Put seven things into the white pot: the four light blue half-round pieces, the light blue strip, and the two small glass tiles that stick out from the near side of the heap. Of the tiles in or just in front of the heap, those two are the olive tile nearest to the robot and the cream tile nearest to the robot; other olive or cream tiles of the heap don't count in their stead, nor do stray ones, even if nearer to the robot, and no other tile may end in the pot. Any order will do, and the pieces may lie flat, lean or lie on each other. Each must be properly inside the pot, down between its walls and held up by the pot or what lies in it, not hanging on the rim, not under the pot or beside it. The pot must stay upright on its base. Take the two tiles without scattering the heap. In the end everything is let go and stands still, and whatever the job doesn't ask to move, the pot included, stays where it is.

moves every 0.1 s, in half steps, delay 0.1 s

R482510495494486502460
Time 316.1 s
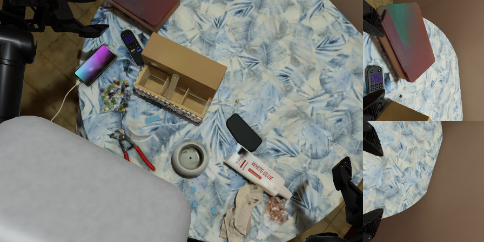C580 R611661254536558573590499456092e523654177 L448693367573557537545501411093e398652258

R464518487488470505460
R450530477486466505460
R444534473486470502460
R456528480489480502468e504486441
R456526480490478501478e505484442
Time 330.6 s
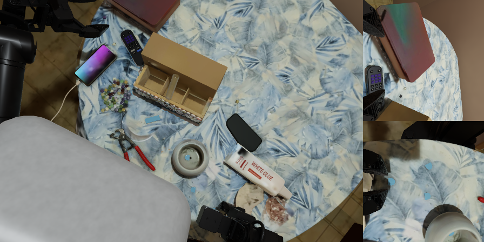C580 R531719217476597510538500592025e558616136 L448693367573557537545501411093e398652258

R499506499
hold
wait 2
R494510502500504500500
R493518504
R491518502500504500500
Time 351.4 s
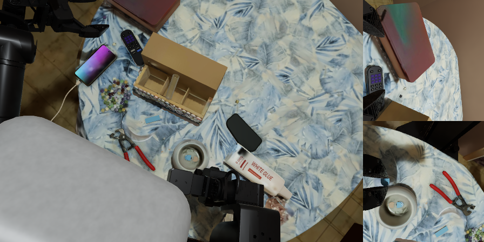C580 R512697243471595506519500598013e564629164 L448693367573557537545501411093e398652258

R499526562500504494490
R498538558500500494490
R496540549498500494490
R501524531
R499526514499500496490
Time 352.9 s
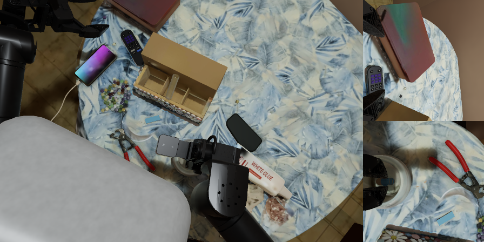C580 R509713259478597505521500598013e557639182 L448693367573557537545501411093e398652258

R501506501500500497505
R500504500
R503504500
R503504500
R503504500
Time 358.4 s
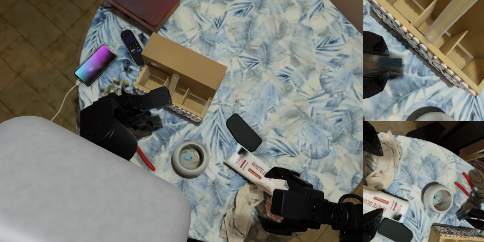C580 R553683233459591509521500598092e572600145 L479722290525597507527500404026e408653239

L504510504
L503512503
L503512503
L500508500
L499506501e494502511
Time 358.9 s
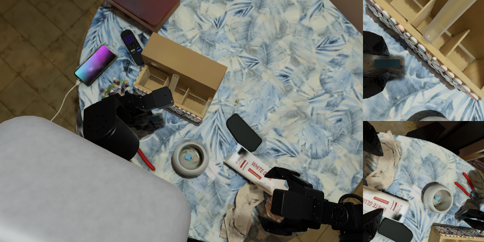C580 R553683233459591509521500598092e572600145 L480725290525597507528500404026e409653238

L499504501e494502514
L500502503
L503502500
hold
L500500500
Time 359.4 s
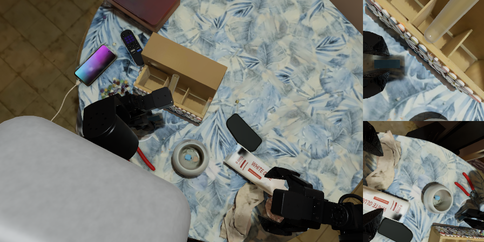C580 R553683233459591509521500598092e572600145 L479726291525597507528500404026e409653239

hold
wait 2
L500500500500500500482
L500500500500500500482
L500500500500500500487
L499500501500500500493
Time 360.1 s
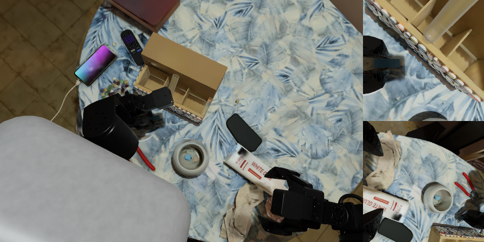C580 R553683233459591509521500598092e572600145 L480726291525597507528500404016e408653240

L499500501500500500493
L500500500500500500493
L500490500500506500490
L500480500501510501490
L504466502501524501490
L510458499500536500490
L513454499501540499490
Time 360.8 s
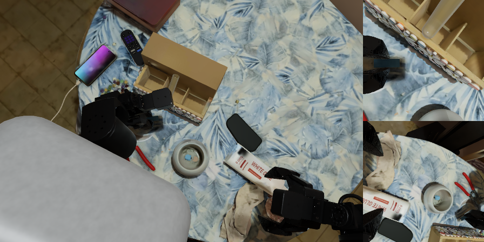C580 R553683233459591509521500598092e572600145 L479722290524597503516499401016e405654246

L520450490501540499490e485498540
L528454480503540500490e500500524
L531462472500540500490
L536468468500540500490
L539470471501540499490
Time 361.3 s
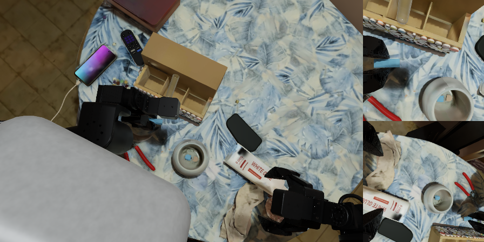C580 R553683233459591509521500598092e572600145 L483712286523597495482500402016e402654258

L543476464500540500490
L540478464500540500490
L540480464503540500490
L539482463501540501490
L540482464500540500490
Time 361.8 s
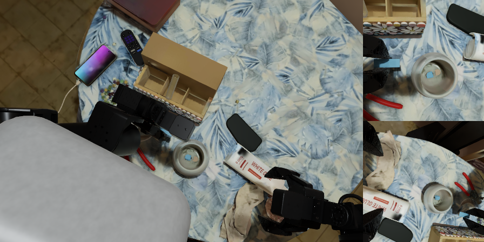C580 R553683233459591509521500598092e572600145 L493706277519597488449500414016e407654267

L540482464500538500490
L540482464503538500490
L539482468504542502490
L539488465504542502490
L539494465503540500490
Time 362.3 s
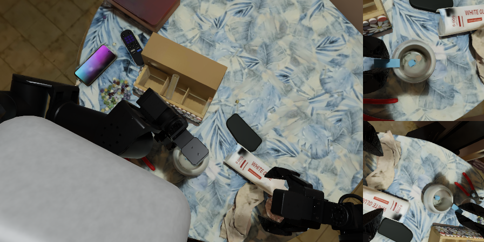C580 R553683233459591509521500598092e572600145 L502703268513598482423499436016e417652283

L536506463501540499490
L537516467501538499490e542488529
L521512479501522501490e534486532
L513518494504518499490
L508528491501518499490
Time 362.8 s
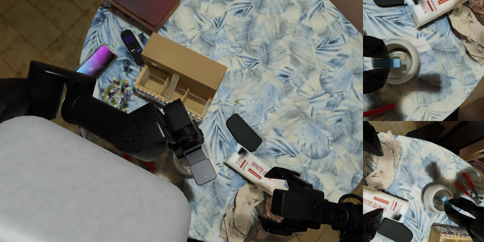C580 R553683233459591509521500598092e572600145 L509705261508598480408500460016e426650289

L503530492501516501490
L504516496501510501490e514488522
L504512496e514488522
L504514502
L500516497
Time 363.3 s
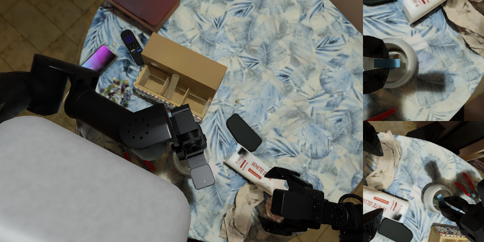C580 R553683233459591509521500598092e572600145 L510710259506598480405500469016e428648292

L500514497
L499514493e505494512
L500514494e508492515
L500512500
L500506500500500500514
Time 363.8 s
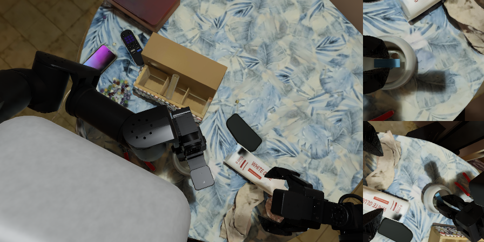C580 R553683233459591509521500598092e572600145 L510714259506598480405500469016e428647294

L499502499500500500505
hold
Le505494509
Le505494509
hold
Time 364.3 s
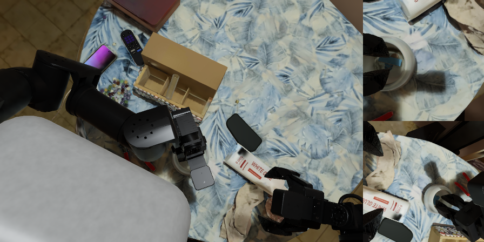C580 R553683233459591509521500598092e572600145 L511714258506598480405500469021e428647294

hold
hold
L497474505500490500500
L494446511499478499500
L478442520497478497500
L460452530499482499500e468478536
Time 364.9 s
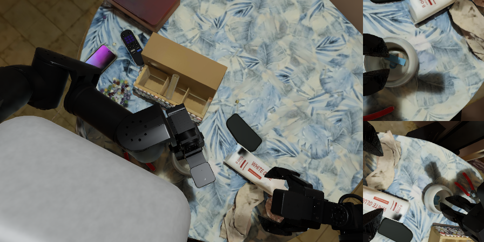C580 R553683233459591509521500598092e572600145 L508708260508598481408500460020e427646296

L451464535500482500500e463474543
L447480531499484499495
L440498529499484499495
L433508533499482499500
L461504519499490499500
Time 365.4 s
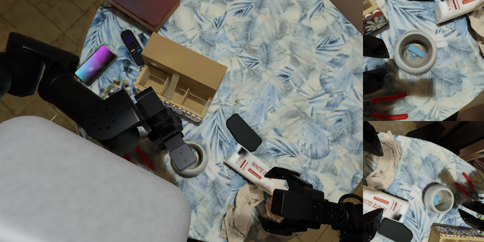C580 R553683233459591509521500598092e572600145 L495703269512598482416500446017e415642302

L459504520497490500500
L452506527499486499500
L434510534500482500500
L461506519500488500500
L459506520499488499500
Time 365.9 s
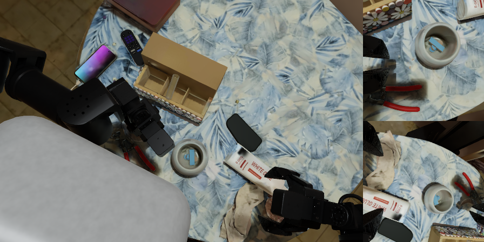C580 R553683233459591509521500598092e572600145 L483706275514597482422500437016e398638301

L452506527499484499500
L433510536500482500500
L463504522499490499500
L459504523500488500500
L451506530500484497500
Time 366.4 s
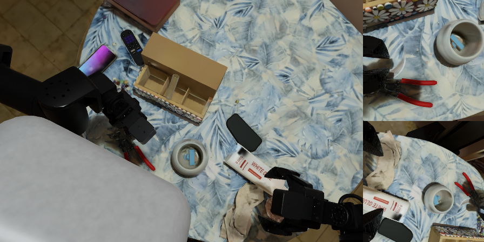C580 R553683233459591509521500598092e572600145 L471708280516597483430499429016e384631298

L434510534500482500500
L459504526500488500500
L460504525501490499500
L450506528500486497500
L434510537500482500500e442446468
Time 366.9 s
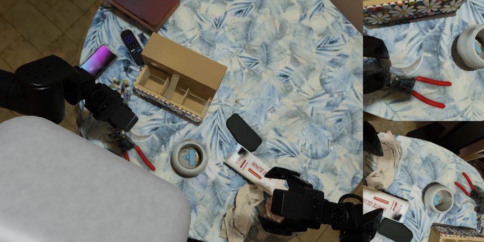C580 R553683233459591509521500598092e572600145 L459710286519597485439500421016e372621295

L459504529500488500500e465470475
L457508527501486501500
L451510530501484499500
L443514532500484500500
L454510527500488500500
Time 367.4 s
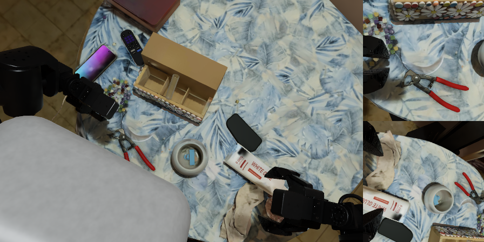C580 R553683233459591509521500598092e572600145 L447712293522597487449500414016e362612288

L468514521501488499500
L476520516501488499500
L480522510500490500500
L487516509500492500500
L490512509500494500500
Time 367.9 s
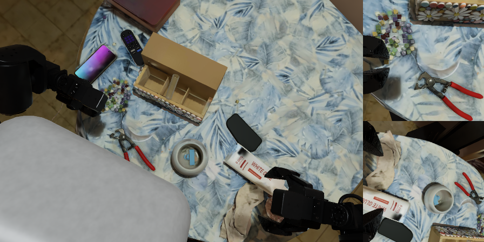C580 R553683233459591509521500598092e572600145 L439716296523597489456500410016e358609282

L493510507499494499500
L493510507
L493510507500494500500
L494510508
L495508507501496499500
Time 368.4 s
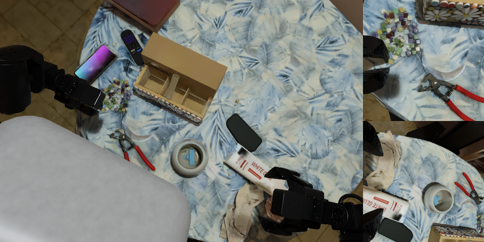C580 R553683233459591509521500598092e572600145 L437719298523597489459499409016e357610280

L498504504
hold
hold
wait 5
L503510500500504500500
L504518499500508500500
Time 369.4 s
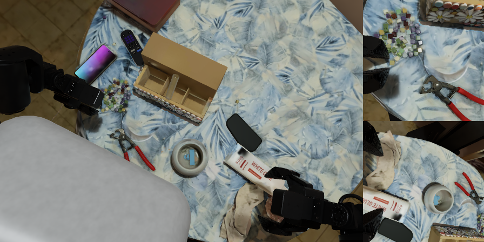C580 R553683233459591509521500598092e572600145 L437720299524597490460500408016e357610279

L504520496499510501500
L503516497500508500500
L501510499
L500510497
L501512499
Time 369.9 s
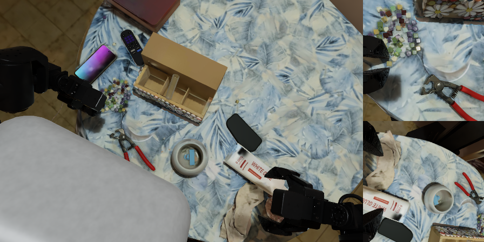C580 R553683233459591509521500598092e572600145 L437724298523597489456500410016e358611282

L502514496
L500510497
L500506497
hold
L500502497499500501485
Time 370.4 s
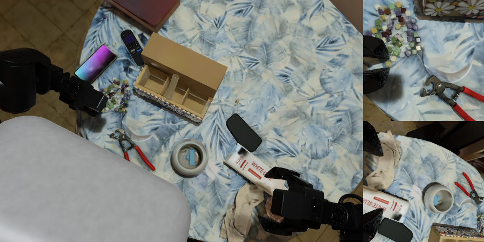C580 R553683233459591509521500598092e572600145 L438726298523597489455500410016e359612282

L500502497499500501485
L500502497500502500490
L497502497500502500494
L497502497499500501494
L499502499499500501494
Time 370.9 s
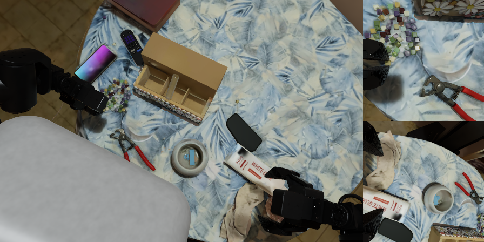C580 R553683233459591509521500598092e572600145 L438726298523597489455501411007e359612282

hold
hold
hold
L499474499500504500494
L500448497500506500494
L530428489501512499494
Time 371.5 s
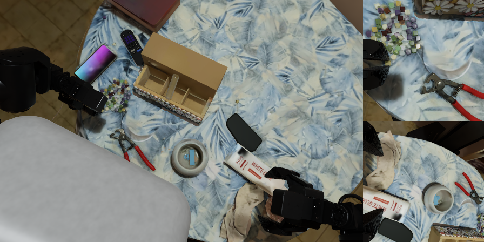C580 R553683233459591509521500598092e572600145 L437723298522597488454499411007e359611283

L555424478503516500494
L573444468501518499494
L576466462500516497494
L567480464500514500494
L570482465501514499494
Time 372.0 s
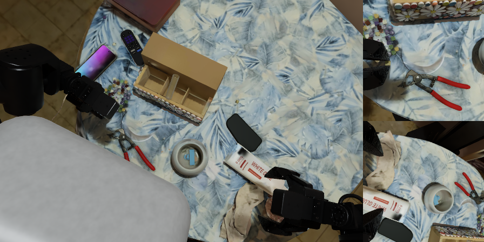C580 R553683233459591509521500598092e572600145 L449711292519597486444499417007e364613292

L574486463500514497494
L572486458497514497494
L572486460499514499494
L572488460500514500494
L570490462501514499494
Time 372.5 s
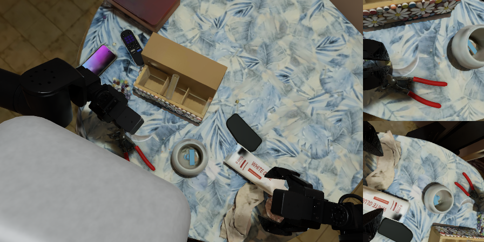C580 R553683233459591509521500598092e572600145 L465708284517597485436499423007e379627297

L570490462500514497494e575554503
L570488462500514500494e578552498
L567490464500512500494
L569490463500512500494
L567488464500512500494
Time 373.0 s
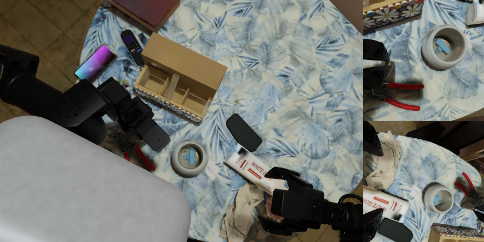C580 R553683233459591509521500598092e572600145 L481705275515597483428499431007e398639299

L569488466501514499494
L567490467501512499494
L567490467501512499494
L567490467501512499494
L566504469503512500494
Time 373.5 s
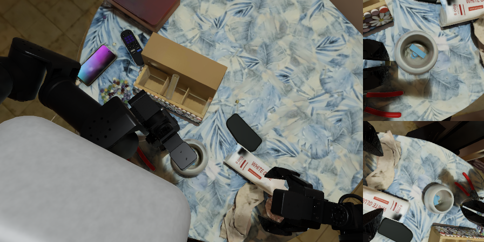C580 R553683233459591509521500598092e572600145 L497703266513598482421499438007e418644299

L563516468503512500494
L553520469500512500494
L535512482501508499494
L520518493
L514526495
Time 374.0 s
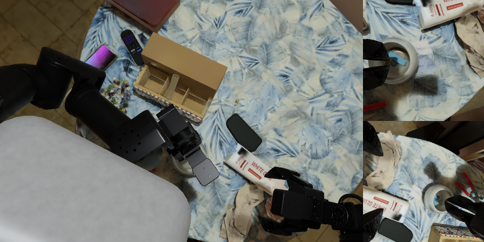C580 R553683233459591509521500598092e572600145 L509706260511598482417500445007e430647295

L508528491
L507522493
L507518496
L506514498
L506510498
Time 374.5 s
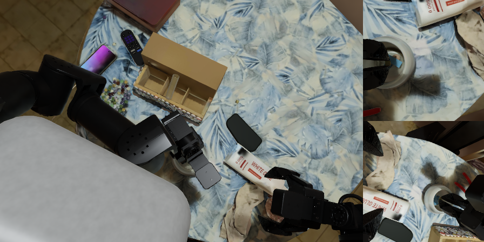C580 R553683233459591509521500598092e572600145 L510712258511598483416500445007e431648292

L506510498
L506512498
L506512498
L504506499
L506500500500500500514
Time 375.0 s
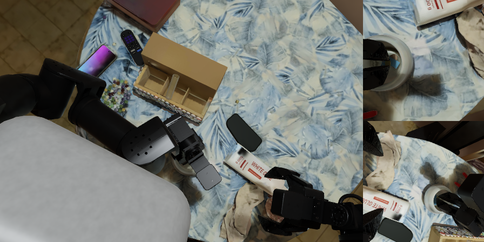C580 R553683233459591509521500598092e572600145 L511715257511598483416500445007e430649290

L504498502499500499507
L504496502499500499505
L503498503e504496507
hold
hold
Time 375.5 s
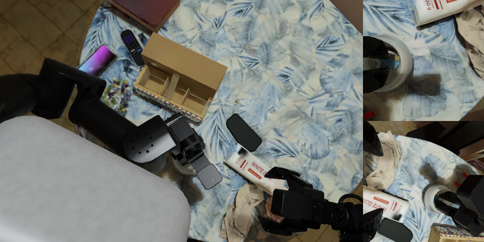C580 R553683233459591509521500598092e572600145 L511716257511598482416499445014e430649290

hold
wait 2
L496476504493486495500
L494452508488472492500
L475438523487464488500
L456434531485464486500
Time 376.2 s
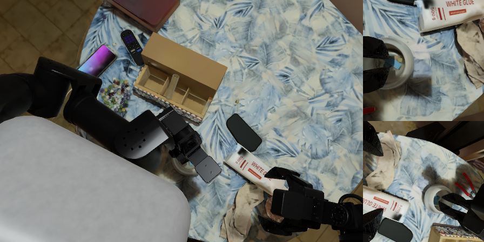C580 R553683233459591509521500598092e572600145 L510709259518596479424500435014e426649290

L440462535488468489500e395504475
L438486536492472491500e387504454
L436502527492476494500
L439506530495476494500
L436510533495474494500
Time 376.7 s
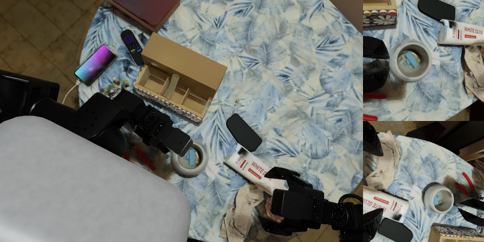C580 R553683233459591509521500598092e572600145 L497703267532592478443500418014e402649283

L439512530495476497500e411482432
L437512534497474497500e418476428
L436512533497472497500
L437512529499476499500
L437512532500476500500
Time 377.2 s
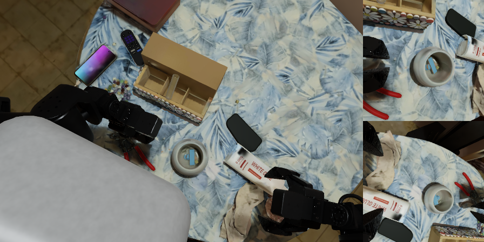C580 R553683233459591509521500598092e572600145 L482706275540590483461500408014e381643268

L434512534499474501500
L439512533500474503500
L439512533501474504500
L436512530500474506500
L441510530500476506500
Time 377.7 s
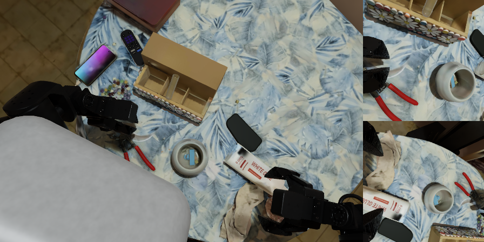C580 R553683233459591509521500598092e572600145 L467709283541591492482500402014e371635255

L441510533500476506500e491480444
L437512534501474507500e495484443
L439514530501474507500
L440514529499476508500
L442514528498476510500
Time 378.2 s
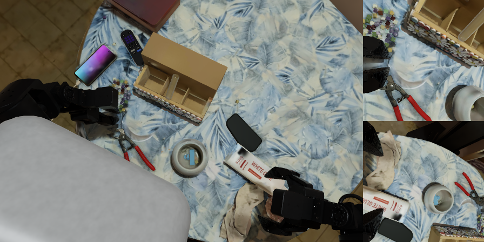C580 R553683233459591509521500598092e572600145 L453711291537593501503500400014e368631243

L447514528498478510500
L464512516498484507500
L477516513500488506500
L482520510498488504500
L484520512498488504500
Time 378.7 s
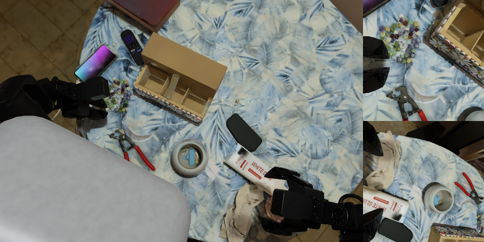C580 R553683233459591509521500598092e572600145 L444715296530595505517500401014e370631240

L488518511498490504500
L491514508498492504500
L493512507500492503500
L496512504500494503500
L494512502498494504500
